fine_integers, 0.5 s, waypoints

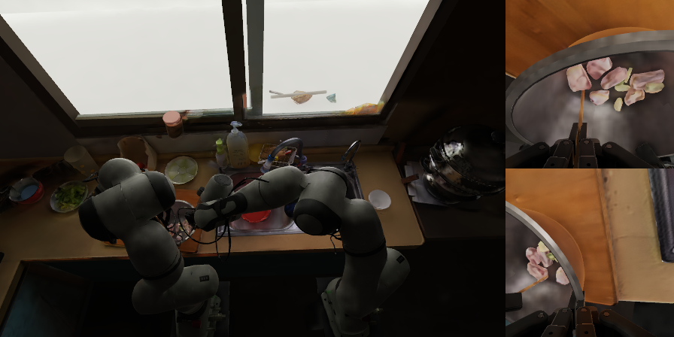R 290 328 96, -19 46 -87, -31 -87 -39, 4. L 286 450 97, -49 -41 -77, 64 -77 0, 5. Camera -137 50 1235, 54 0 -84, -3 -100 -2
29037,32798,9624,-26474,3653,3643,351,28625,45002,9741,25880,9368,-9398,519

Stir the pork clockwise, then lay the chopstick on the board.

29082,32816,9623,-26462,3675,3639,45,35713,46562,9661,25874,9301,-9483,28
